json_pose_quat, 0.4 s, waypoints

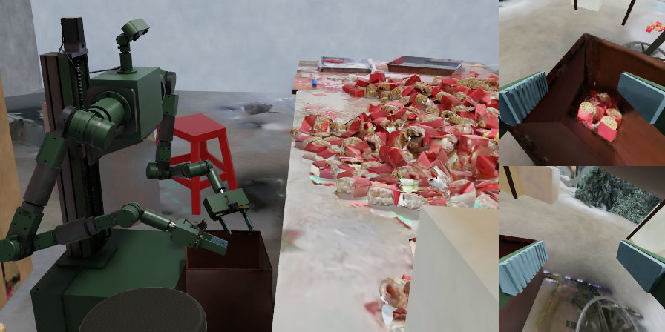R 387 -393 -206, 93 1 -37, 13 -94 30, 86. L 398 -73 -310, 50 -61 -61, -77 -64 0, 86. Camera 610 -1712 537, -10 93 -34, 99 11 0
{"right": {"position": [0.387, -0.393, -0.206], "rotation": [0.090, 0.816, 0.142, 0.553], "gripper": 0.086}, "left": {"position": [0.398, -0.073, -0.310], "rotation": [0.187, 0.812, -0.383, 0.398], "gripper": 0.086}}

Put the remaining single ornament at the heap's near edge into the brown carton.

{"right": {"gripper": 0.085}, "left": {"position": [0.425, 0.012, -0.189], "rotation": [0.177, 0.824, -0.356, 0.403]}}
